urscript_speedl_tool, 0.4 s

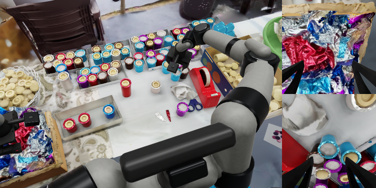R 175 799 651, 0 100 0, -90 0 43, 59. L -421 692 248, 1 100 0, 38 0 -93, 88. Camera 900, 0 85 53, 100 0 0

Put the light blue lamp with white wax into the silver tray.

speedl(in_tool([0.001, 0.000, 0.022, 0.00, 0.00, 0.00]), a=5) # right
rq_move(83) # right
speedl(in_tool([0.000, 0.000, 0.000, 0.00, 0.00, 0.00]), a=5) # left
rq_move(0) # left
